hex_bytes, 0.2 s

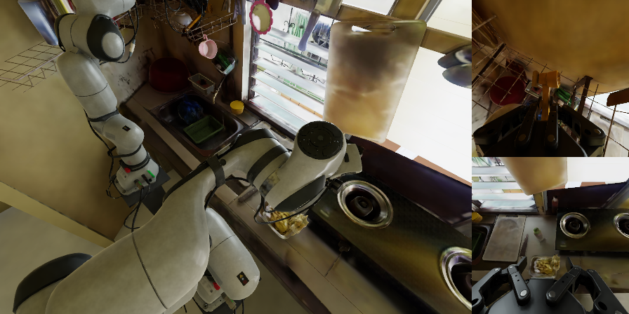R 251 546 329, 34 88 33, 70 0 -72, 89. L -176 384 1202, 18 86 48, 94 0 -35, 22. Camera 1089, 0 80 60, 100 0 0

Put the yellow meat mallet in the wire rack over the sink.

8008008008008008000067DE7FB8487F77EF7FBFFE
